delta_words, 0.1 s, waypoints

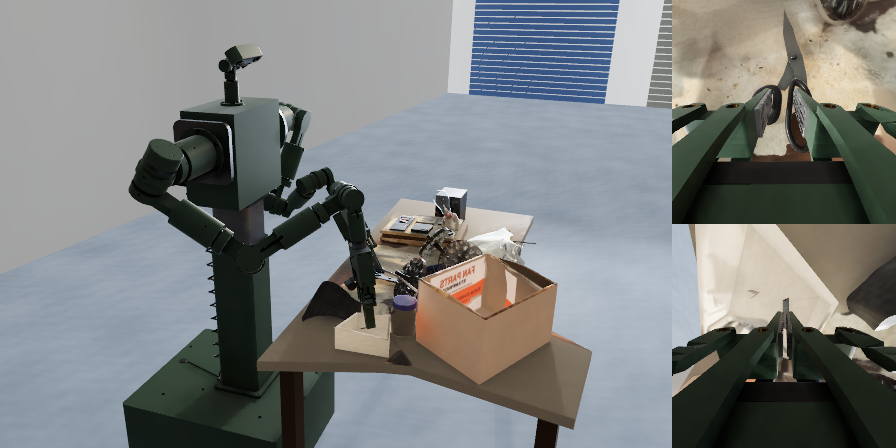R 91 814 1471, 14 99 -4, -20 7 98, 3. L 126 835 1871, 46 82 -34, -60 0 -80, 27. Camera 859, 0 34 94, 100 0 0

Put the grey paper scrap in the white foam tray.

R left 1 down 11 tipaway 0 close 3 L right 1 cw 1 close 11
